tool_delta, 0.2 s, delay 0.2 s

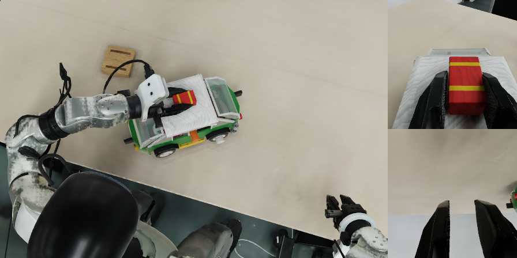R 301 806 101, -4 76 64, -100 -5 0, 24. L -18 753 305, 90 32 29, 31 -2 -95, 28. Camera 928, 0 95 30, 100 0 0

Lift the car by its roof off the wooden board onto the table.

R500500500500500500499 L526501494500508502472
